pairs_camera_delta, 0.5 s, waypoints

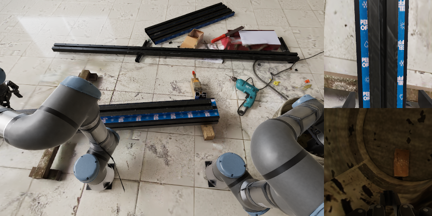R 648 256 850, -28 67 69, 94 3 35, 15. L -724 -16 869, 2 52 85, -8 -85 52, 88. Camera 1021, -2 -52 -85

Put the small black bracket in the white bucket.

R: position x=+1 y=+39 z=+56 rotation rx=-0.1 ry=-0.3 rz=+0.4 grip=-15 | L: position x=+0 y=+0 z=+0 rotation rx=-0.1 ry=-0.1 rz=-0.2
